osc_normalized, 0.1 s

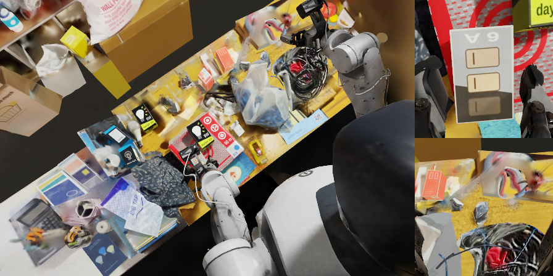R 564 -254 327, 81 11 -57, 14 -99 2, 120. L 298 215 99, 51 8 -85, 16 -99 0, 73. Camera 175 226 1129, 20 -7 -98, -39 -92 -1

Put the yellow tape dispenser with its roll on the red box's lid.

[-0.060, 0.042, -0.031, -0.005, 0.015, 0.051, -0.91, -0.006, 0.000, 0.071, -0.005, -0.005, -0.012, -0.22]
